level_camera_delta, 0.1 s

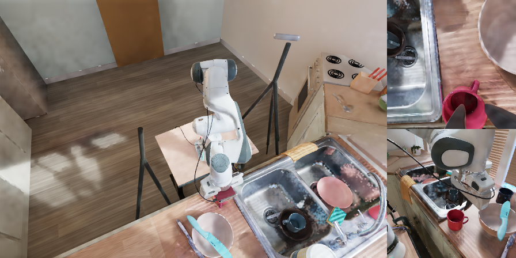R 143 986 402, 14 99 5, -93 15 -34, 32. Camera 1124, 0 77 64, 100 0 0

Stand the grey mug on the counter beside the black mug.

R544504501503514501501
